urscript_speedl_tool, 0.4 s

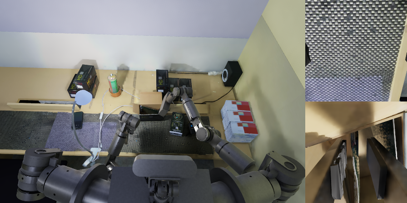R 78 1218 757, -31 95 9, -29 -1 -96, 18. L -162 1215 538, 0 100 0, -2 0 -100, 86. Camera 1313, 1 82 57, 100 -2 0

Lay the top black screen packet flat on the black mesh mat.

speedl(in_tool([-0.029, -0.001, -0.121, 0.02, 0.02, -0.04]), a=5) # right
rq_move(102) # right
speedl(in_tool([0.000, 0.000, 0.000, 0.00, 0.00, 0.00]), a=5) # left
rq_move(33) # left
